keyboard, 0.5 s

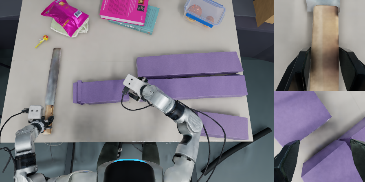R 19 754 205, -41 82 40, 53 -15 84, 65. L -376 842 73, 4 87 49, 100 -4 -1, 33. Camera 854, 4 97 24, 100 -4 0

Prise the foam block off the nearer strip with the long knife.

L> f1 s1 x33
